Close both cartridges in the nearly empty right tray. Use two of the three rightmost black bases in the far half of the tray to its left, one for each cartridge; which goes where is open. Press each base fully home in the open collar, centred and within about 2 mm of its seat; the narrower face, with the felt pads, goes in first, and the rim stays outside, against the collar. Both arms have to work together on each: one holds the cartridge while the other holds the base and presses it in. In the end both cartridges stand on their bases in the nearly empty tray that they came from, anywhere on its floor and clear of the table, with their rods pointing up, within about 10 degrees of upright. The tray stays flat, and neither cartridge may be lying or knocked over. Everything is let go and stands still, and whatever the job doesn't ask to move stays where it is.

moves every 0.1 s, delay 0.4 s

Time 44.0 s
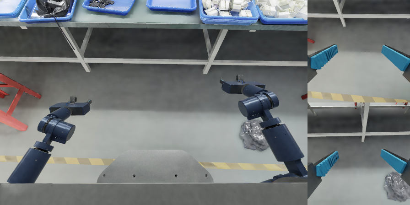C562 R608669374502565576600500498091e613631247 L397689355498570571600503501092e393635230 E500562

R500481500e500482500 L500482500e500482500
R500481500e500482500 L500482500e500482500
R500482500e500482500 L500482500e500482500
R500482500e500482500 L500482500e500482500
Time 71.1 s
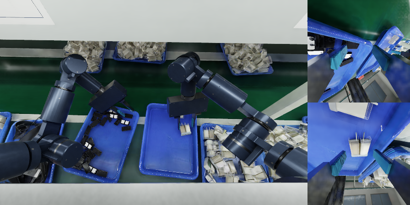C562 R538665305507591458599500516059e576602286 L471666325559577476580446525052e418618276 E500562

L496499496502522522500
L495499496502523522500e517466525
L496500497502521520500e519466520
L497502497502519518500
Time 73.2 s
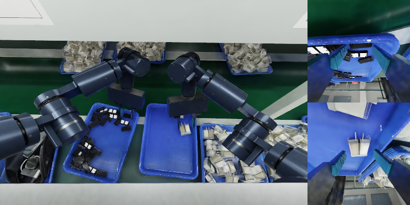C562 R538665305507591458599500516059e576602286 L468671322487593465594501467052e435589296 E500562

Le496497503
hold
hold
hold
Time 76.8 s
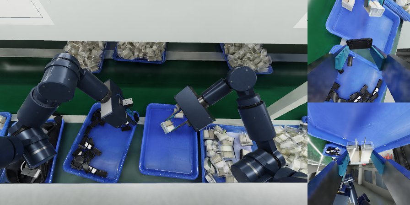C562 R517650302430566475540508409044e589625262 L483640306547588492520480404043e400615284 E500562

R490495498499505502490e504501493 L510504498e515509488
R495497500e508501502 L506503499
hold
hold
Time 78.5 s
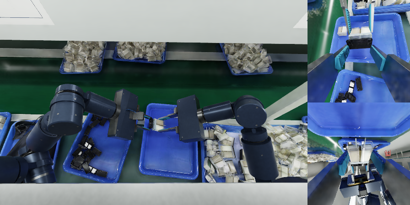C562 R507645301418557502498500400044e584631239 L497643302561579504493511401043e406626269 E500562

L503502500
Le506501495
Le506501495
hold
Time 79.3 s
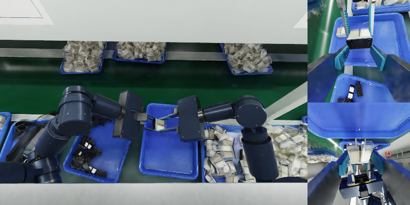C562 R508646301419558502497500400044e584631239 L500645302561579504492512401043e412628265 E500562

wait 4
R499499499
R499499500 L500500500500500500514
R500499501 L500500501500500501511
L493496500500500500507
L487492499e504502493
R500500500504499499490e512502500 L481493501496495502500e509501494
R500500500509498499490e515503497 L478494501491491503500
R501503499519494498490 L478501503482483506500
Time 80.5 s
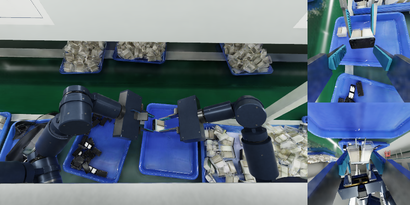C562 R508646301418558501498500400044e585631239 L500645302561579505492512401055e412628265 E500562

R500504499528491497490 L479509504474475510500
R499505499533490495490 L481511504474473511500
R499505499536489494490 L482511504476473512500
R500505498536489492490 L482511504477472514500
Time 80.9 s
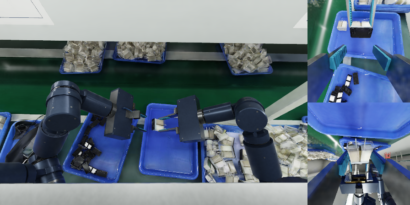C562 R507646301418558505501511401044e589632238 L491643302557582502503500400054e415628264 E500562

R500505498536489490490 L483511505478471514500e504489516
R500505498535489488490 L483511505480470515500e498490518
R500505498535489486490e515497479 L481512505481471517500
R500505499535489484490e512497480 L481512505483471518500
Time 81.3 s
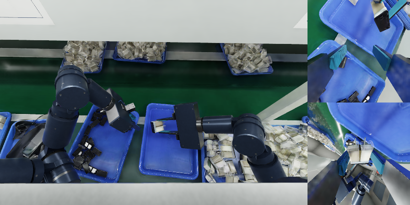C562 R507647301421557522519557420044e596633229 L483648304543590490545469416054e423624267 E500562

R500505499534490484490 L482511505484470519500e502488515
R499505498533490482490 L482512505485469521500e498488517
R500505498532490480490 L480513506486469522500
R499504498532490478490 L486516504490474518500
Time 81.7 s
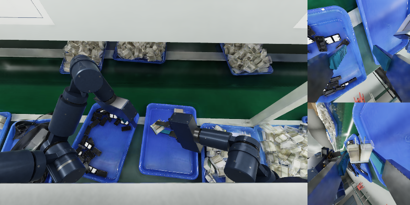C562 R506649301427555541547584471044e604633219 L474655306526594477587466463054e426619273 E500562

R499504498532491477490 L491518502493480515500
R499505498532491473490 L498520501496490508500e490498508
R499506498533491469490 L503520500e484501506
R499508498528493474490 L501515499
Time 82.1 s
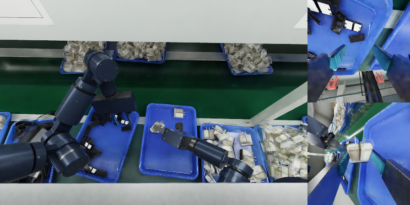C562 R506650300434551555568572514044e607631214 L468660308512594467599489507054e428615278 E500562

R499510497522494479490e497498494 L501509500
R498514496513496486490e497499495 L501504500
R497518496507498493490 Le490499505
R498519497503499497490 Le488499506
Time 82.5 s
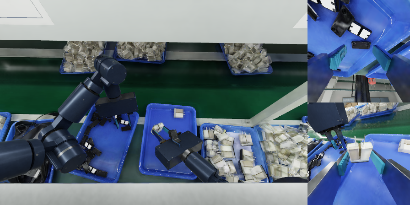C562 R506653299446546571584525548044e607631210 L467668308508593464598500520054e426614280 E500562

R499518497
R499513498
R500508500
R500503500
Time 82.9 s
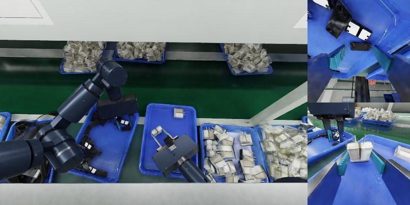C562 R505660298450542576584501555044e606630209 L467670308508593463598500520054e424614281 E500562

Le494499503
Le494499503
hold
hold
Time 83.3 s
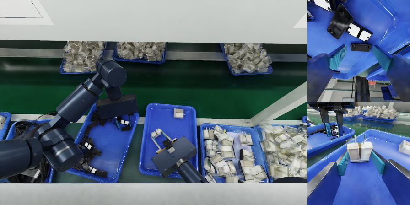C562 R504665297450542576583500555044e607631210 L467670308508593463598500520054e423614282 E500562

hold
R500501500 L500500499
R500503500 L500501499
R500503500 L501502499
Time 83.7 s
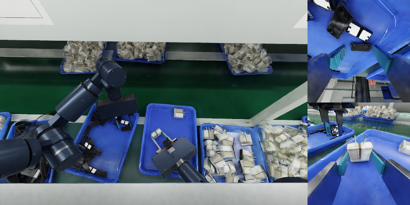C562 R504665297450542576583500555044e607631210 L467670308508593463598500520054e422614282 E500562

R500503501 L501502499
R500502501500500500523 L500503499e493500502
R500501500500500500523 L500503500e492500503
R502492498500500500517
R503483497
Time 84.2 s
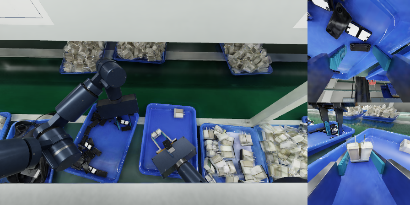C562 R504666297450542576584500555044e607631210 L468670308508593464598500520054e421614282 E500562

R506473497499501500500
R510466498497502500500
R521470513491505499500
R530476527486508498500
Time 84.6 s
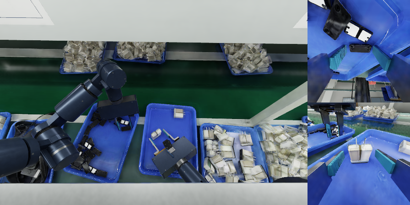C562 R505664297450542576583500555067e607630209 L468671308508593463598500520054e420614283 E500562

R535482537481511497500
R538486542478512496500 Le494499502
R530492535475515496500 Le493499503
R522497527472517496500
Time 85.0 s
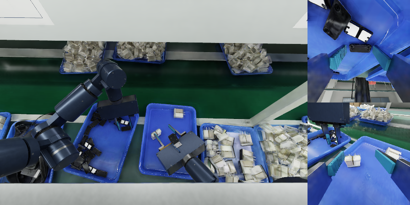C562 R512652300455550574586502551067e603630208 L468672308508593463598500520054e420614283 E500562

R514502517469518495500e444479577
R508505510467518494500e456470581
R508507510466519492500
R506509508465520492500
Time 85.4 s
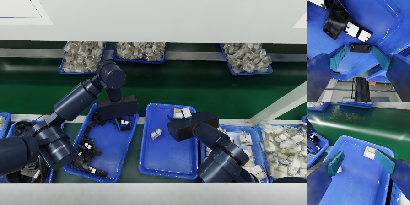C562 R527648316474576560595509530067e583630226 L467672308508593463598500520054e419613284 E500562

R503515506476513495500e495472551
R502521505486507497500e509488530
R503524503493503498500
R501520501
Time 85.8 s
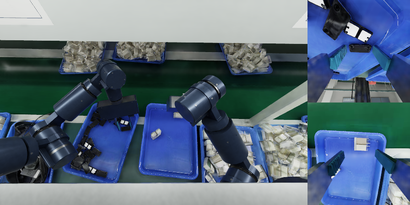C562 R532653320495598519600506496067e565619255 L467672308508593463598500520054e419613284 E500562

R501511500
R501503500e508502503
Re507501503
hold
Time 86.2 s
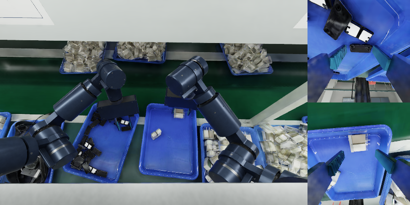C562 R533662322500600500599500485067e565612268 L467672308508593463598500520054e418613284 E500562

hold
hold
hold
hold
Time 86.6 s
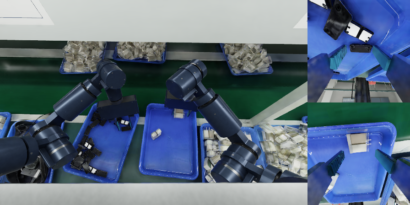C562 R533664321500600499599500486067e566613268 L467672308508593463598500520054e418613284 E500562

R500503498501498500500
R500507495501496500500
R500511494500495500500
R500513496500496500500e516506503
R500512498e518504507
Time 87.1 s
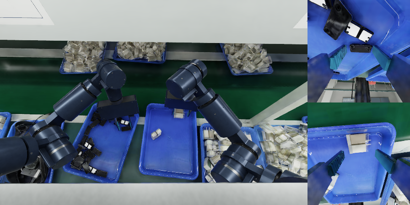C562 R533664321500600500599500487067e567614268 L467672308508593463598500520054e418613284 E500562

R502510499
R500504500500500500460
R500501500500500500460
R500500500500500500460
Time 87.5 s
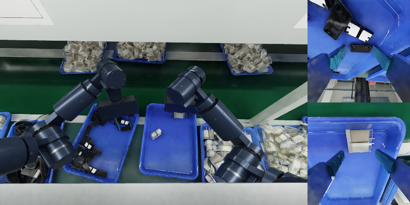C562 R533669320500600500600500492067e570616267 L467672308508593463598500520054e418613284 E500562

R500500500500500500460
R500500500500500500460
R500499500500500500460
R500499494
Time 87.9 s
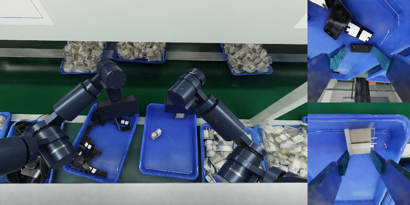C562 R533670320499600501600501492042e572616267 L467672308508593463598500520054e418613284 E500562

R499499489
R499499487e508504498
R499498487e510504500
R501499492500500500516
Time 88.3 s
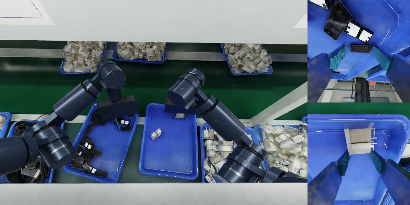C562 R533670319499600501600501492042e572616267 L467672308508593463598500520054e418613284 E500562

R500500498500500500516
R500500500500500500512
hold
hold
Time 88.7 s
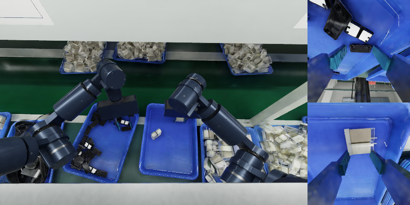C562 R532670315499600501600501492044e574618266 L468672308508593463598500520054e418613284 E500562

hold
R500492500
R500485500
R500484501498509502500
R500486502496518504500e504495511
R500491504494528507500e508497510
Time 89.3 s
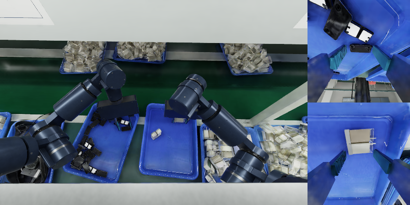C562 R532669314500600501600501492059e574618266 L468672308508593463598500520054e418613284 E500562

R501497505493534509500
R501500505492536509500
R501500505492536509500
R500499505492536509500e508507494
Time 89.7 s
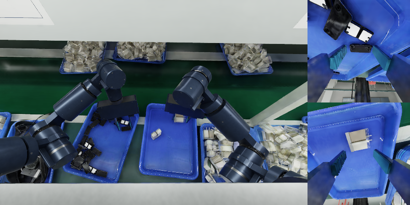C562 R532664315495600497596504472059e574617268 L468672308508593463598500520054e418613284 E500562

R500499505492536509500e510509492
R501500505493536509500
R500500505493536509500
R500501504493534508500
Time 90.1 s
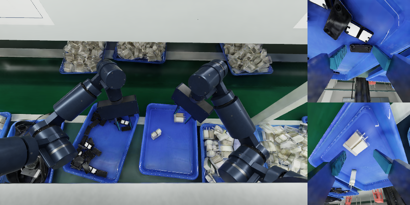C562 R533663317478597493566509425059e575619267 L468672308508593463598500520054e418613284 E500562

R500501504493531508500e505509483
R500504502496518505500e512508491
R501507501499506502500
R500504500
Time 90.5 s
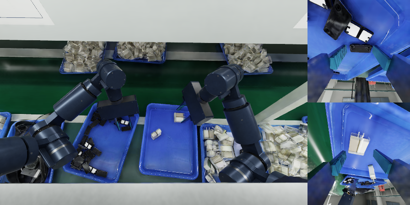C562 R533663319463593498516505401059e577622261 L468672308508593463598500520054e418613284 E500562

hold
hold
hold
R501506500500498499500 L500501500
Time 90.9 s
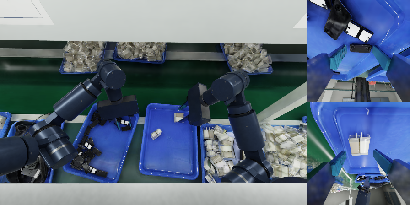C562 R533665320458590503493500400059e579625257 L468672308508593463598500520054e418613284 E500562

R501513500500497499500 L500502500
R501514500
R500513499e513503500
R500507500500500500460e512502502 L500500500501500500460
R501502500500499500460 L500500500501500500460
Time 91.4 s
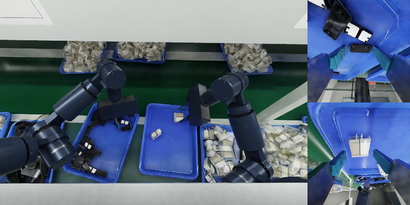C562 R533667320458591503494500400059e579625257 L468672308508593463598500520054e418613284 E500562

R500500500500500500460 L500500500500500500460
R500500500500500500460 L500500500500500500460
R500499500500500500460 L500499500500500500460
R500497500 L500492500
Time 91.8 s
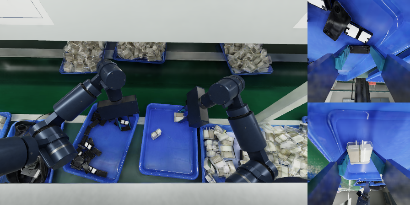C562 R533671320458591502495500400044e583626257 L468672308508593464598500520043e418613284 E500562

R500495500 L500484500
R500490500 L501478499501503498490
R500486500 L502475499502505496490
R499485499e506498508 L506476498504513490490
